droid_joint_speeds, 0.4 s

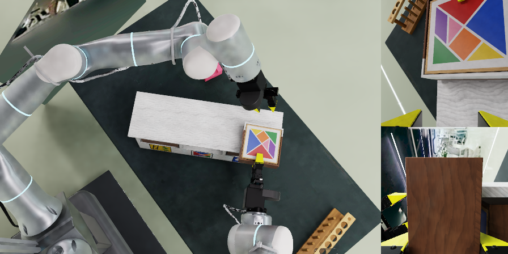R joints 19 -32 -29 99 97 44 -55, 717 -210 177, 70 71 0, 0 0 -100, 46. L joints -7 -74 -26 38 45 23 113, 829 -94 250, 16 -52 -84, -62 61 -50, 43. Camera 362 -313 1533, 17 23 -96, 81 -59 0

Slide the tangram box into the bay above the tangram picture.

[0.00, 0.19, 0.00, 0.14, -0.11, 0.02, 0.03, 1.00, 0.00, 0.00, 0.00, 0.00, 0.00, 0.00, 0.00, 0.51]
